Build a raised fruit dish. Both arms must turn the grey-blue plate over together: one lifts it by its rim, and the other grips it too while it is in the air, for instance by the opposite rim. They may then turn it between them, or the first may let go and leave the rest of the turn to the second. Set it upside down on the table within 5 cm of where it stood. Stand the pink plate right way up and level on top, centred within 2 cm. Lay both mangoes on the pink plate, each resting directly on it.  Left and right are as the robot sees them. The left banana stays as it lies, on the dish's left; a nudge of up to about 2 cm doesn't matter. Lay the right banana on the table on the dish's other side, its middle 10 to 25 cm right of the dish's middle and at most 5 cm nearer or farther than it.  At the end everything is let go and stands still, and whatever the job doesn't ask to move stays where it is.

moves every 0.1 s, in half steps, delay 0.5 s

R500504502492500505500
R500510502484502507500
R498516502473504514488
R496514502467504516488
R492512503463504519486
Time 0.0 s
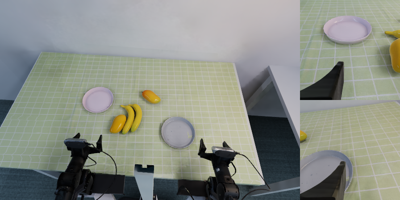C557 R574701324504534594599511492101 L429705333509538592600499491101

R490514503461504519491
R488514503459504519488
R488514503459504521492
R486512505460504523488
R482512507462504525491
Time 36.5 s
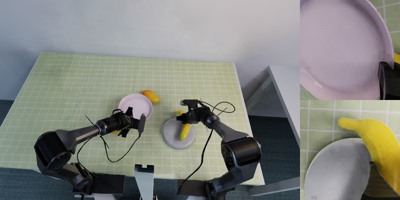C557 R552721361492594532600506505033 L477714353509591540478541411004

R581508486 L576504465502506502497
R579508486 L574504465502506502497
R571520487 L574506465502506500497
R561530486 L576506465502508500497
R553540484 L574506465502508500497
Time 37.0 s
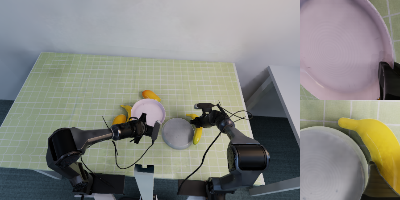C557 R569723357491594533600508506033 L494715345511591540473541413004

R535546489 L576508465502508502497
R520546499 L576508463502506502497
R508546501 L574508465502506502497
R506534502 L568524465502506500497
R506520502 L562538468502506500497
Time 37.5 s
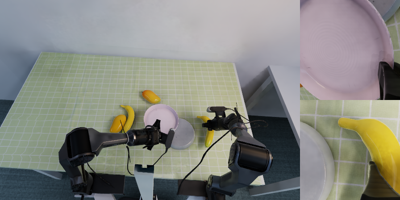C557 R584725354490593535599508507033 L510716338513591540468541415004

R504512502 L546536477
R504512500 L527538488
R504512500 L516540497
R504512498498504498514 L510528499
R504510500498502498513 L504518500
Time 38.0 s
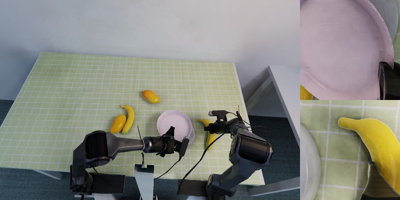C557 R586731353489593535599509508033 L525720331514591539464541417004

R504510500498502498511 L498508498
R500506498 L496506498
L494506498
L496506498
L496506496500502502518
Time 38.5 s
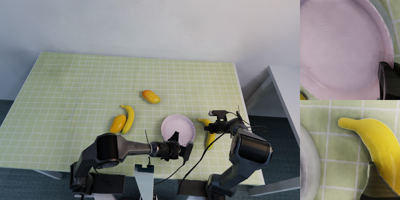C557 R587732353490593535599508507039 L530728329515591539463542417004

L494506496500502502518
L496504498500502502513
hold
L504496500
L504496500
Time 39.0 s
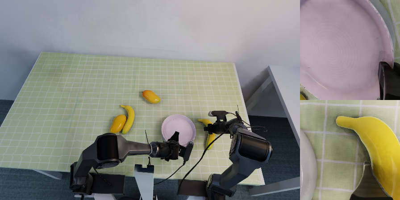C557 R587733353490593535599508507045 L530728329515590540463543417006

L504496500
L499476492
L493456482
L471448488496486494505
L448448498491472489505
L427470513487458487507
L417488524485452485505
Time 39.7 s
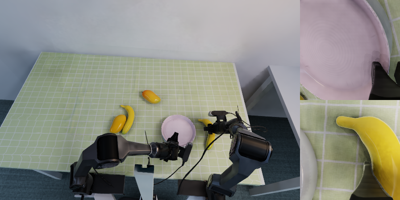C557 R587733353490593535599508506045 L529729328514591540462542418021

R501478492 L416498532485448485507
R503458484 L420498534485448483505
R483440493500496500500 L430496531485452481508
R464434507500490500500 L436496527487456483506
R459440517500490500500 L449498520489464485500
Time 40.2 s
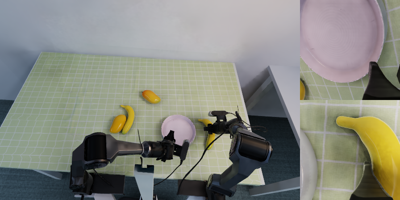C557 R587733353490593535599508506045 L523720327516591539473542413028

R450448530502486500508 L453498517489466487505
R440454536504484500508 L451498517489466487505
R437458543504484500505 L451498517489466487500
R433460545504484498506 L449498520489466487505
R431460547504484498505 L449498520489464485505
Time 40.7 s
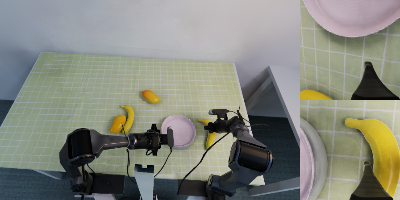C557 R584725352490593535599508508045 L508719334513592536505536407039

R433466545504484498500 L449498520489466485500
R433472545502484500505 L449498520489464485506
R431476545502482500505 L449498520489464487505
R431476545502484498500 L451498517489466487500
R429478545502482498506 L451498517489466487505
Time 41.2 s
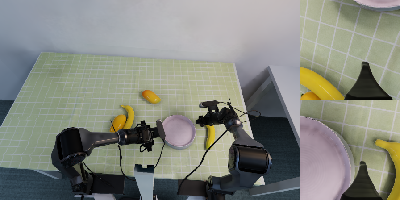C557 R571717359486593534598507519056 L498719338513593534527530408047

R429480545502482498506 L449498518489464485505
R431484545502482498500 L451498517489466485500
R429486545502484498505 L451498517489466485506
R427488547502484498505 L451498519489466487505
R429490547502484500500 L451498517491468487500
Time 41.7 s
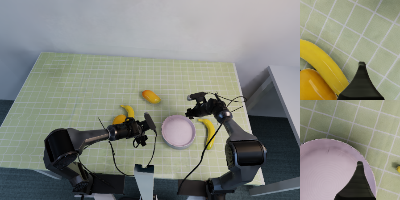C557 R557712368483592534595506531062 L488718342514594531548521415054

R429494547502482500506 L451498517491468487505
R427496547502482498505 L451498517491468487505
R429496545504482498500 L453498517489468487500
R429498545504482498506 L453496517489468485506
R427502545504482498506 L451498517489468485505
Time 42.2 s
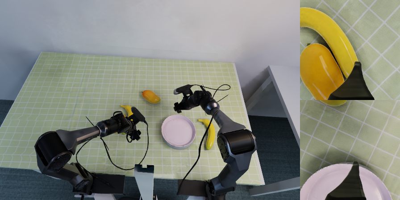C557 R542711377480592533590505543071 L478718346515595529568511428062

R429504545502482498500 L453498515491468487500
R431506543502482498505 L455498515491470487505
R439506538502484498505 L459498513491472489505
R446506534504486498500 L463498511491476489500
R458504529504488498500 L468500506491480491500
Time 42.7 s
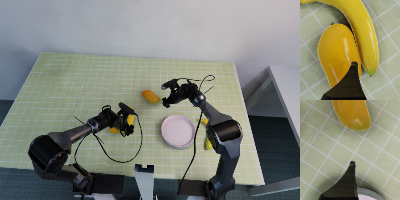C557 R527711387476592532584504553079 L468717350517595526583501444071

R469500522504490500500 L476500502493484492500
R475500518502492500500 L482500499494488494500
R479500518502492498500 L484500499494488494500
R481498515502492498500 L486500499494490496500
R483498513502492500500 L488500499496490496500
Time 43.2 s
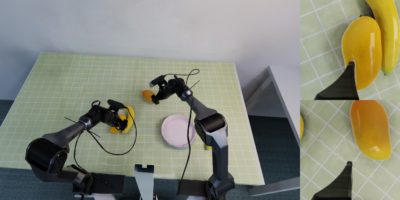C557 R513714394473592529578503562085 L460717354519595526591492460076

R485498511504492500500 L488498499496492496500
R483498511504492500500 L488498501496490494500
R483496511502494500500 L490498501496490494500
R487494509 L494498498496494496500
R492492507 L496498496496496496500
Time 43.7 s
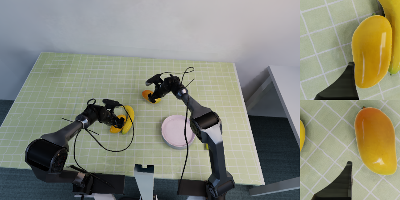C557 R509716397473592529576503565085 L456717355520595525594489467076

R496492504 L498498496
R496492504
R498492504
R498490504
R498492502
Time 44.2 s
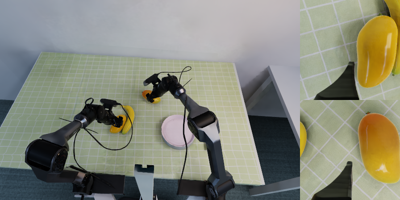C557 R506718399472592528574502567085 L455717356520595525595487471076

R500494502
hold
hold
hold
hold
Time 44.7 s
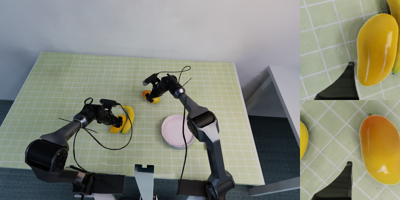C557 R506717399472592528574502567085 L454717355521595523595486472076

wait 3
R497516510502498500500 L503518510
R493534519 L505536516500498500500
R488552525 L510556523
R484562529 L512568523
R482558529 L511570517
R480550525 L511564511
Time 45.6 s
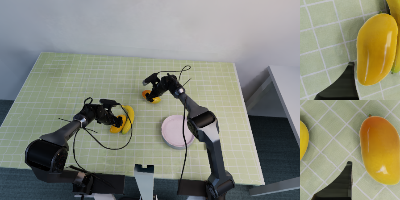C557 R505717399472592528573502568085 L454717356521595523595486472076

R483528517504498502460 L508544505500500502460
R487510511504498502460 L504528498500500502460
R490500507504500502460 L502516494500500502460
R492498505504500502460 L499516492498500502460
R492498505504500502460 L499516490496500502460
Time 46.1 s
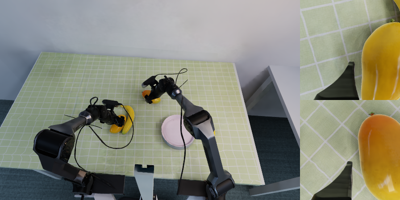C557 R504728403473592527573501569085 L456726360521595524595485474076

R492498505504500502460 L499516490496500502460
R496476504 L499494490
R498456502 L499472490
R505424492 L511438487
R513398479 L522404492
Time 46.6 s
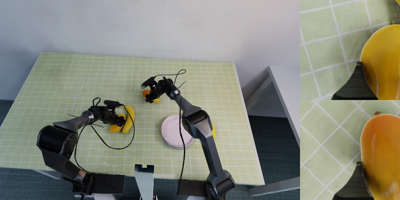C557 R503730404473592527572501569063 L457729362521594526595486473059

R516398473 L528400498
R518408473 L528412500
R517442483 L518446497
R513474489 L508470497
R512494493496504498490 L500482502
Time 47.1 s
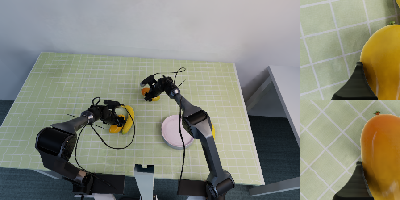C557 R502725404472592528572501570063 L458725360520595523596486474059

R512500495496504498490 L500486504
R512500495 L500484506
R510498495 L500486506
R510498497 L500488504
R508498497 L500492502
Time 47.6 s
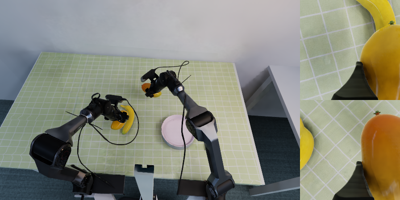C557 R503711401470591530571500570063 L462714359520595523596486474059

R506498498
hold
hold
hold
hold
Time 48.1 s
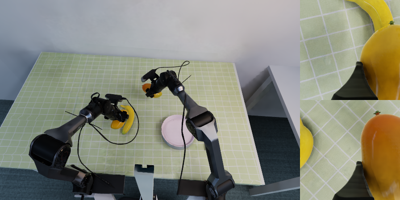C557 R504711401471591529572501569063 L462712360520595524596486474059

R509502487500508500490
R520502475500516500490
R535502457502528502490
R541498449504536502490
R529496462506528502490
R531496460506530502490
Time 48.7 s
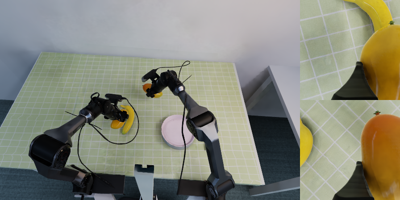C557 R505711400472592528572501569063 L462712360520595524596486474059

R535498451506532502490
R527500460504528504490
R529498458504530504490
R535500451504532502490
R529500460504528502490
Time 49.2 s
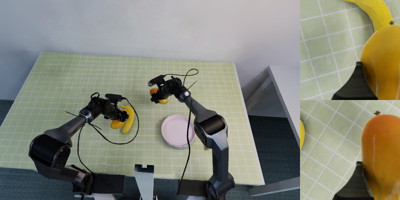C557 R514711391480592532585500553063 L462712360520595524596486474059

R531500456504530502490
R537500451504532502490
R529500460504526502490
R533500456504530502490
R537502449504532502490
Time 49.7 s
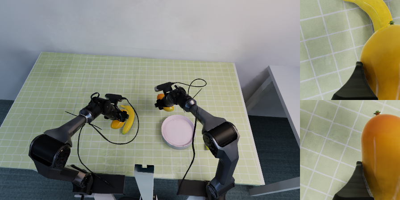C557 R523711380488592537595499532063 L462712360520595524596486474059

R527502458502526502490
R533502456502528502490
R538502447502532500490
R533504454502528500490
R539506449500530498490
